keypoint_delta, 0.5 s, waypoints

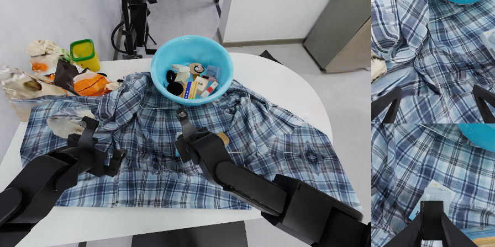R 1 496 220, -29 82 49, 87 1 49, 22. L -221 453 181, 23 74 63, 94 0 -35, 100. Base. Camera 569, 0 87 50, 100 0 0

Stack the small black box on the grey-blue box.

R500510506504499505496498500 L500500500496500501505501498 B500500500
